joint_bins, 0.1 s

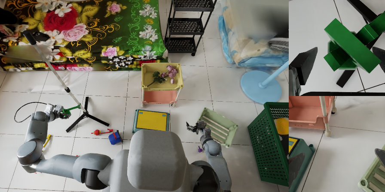R joints -94 55 38 106 28 -19 -13, 429 -329 241, 79 21 -57, 26 -97 0, 101. L joints 42 -16 21 -51 -56 13 39, 442 656 194, 48 -14 -87, -28 -96 -1, 82. Camera -48 40 1535, 45 1 -89, 6 -100 2

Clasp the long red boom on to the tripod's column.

128 128 128 128 128 128 128 255 129 129 128 127 128 128 128 209
